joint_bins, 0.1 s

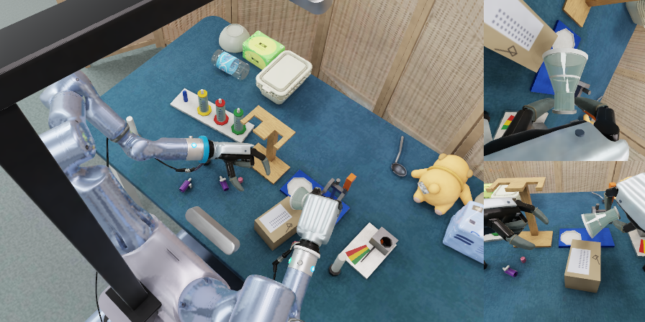R joints 21 -108 10 -87 -92 81 -54, 378 -120 152, 61 19 -77, 68 39 63, 27, tips 3 74 131, 5 125 138, -7 87 84, -25 86 81, -44 91 80. L joints -28 -85 -19 -106 65 41 -4, 327 51 147, -21 -88 -44, 98 -20 -7, 78, tips -1 47 137, -1 143 146, 11 83 87, 29 84 82, 48 90 80. Camera -112 -302 1196, 38 34 -86, 67 -74 0

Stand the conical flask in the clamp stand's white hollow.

134 126 131 129 132 122 112 0 128 128 128 128 128 128 128 128 128 128 128 128 128 128 128 127 133 130 131 139 125 127 224 128 128 128 128 128 128 128 128 128 128 128 128 128 128 128
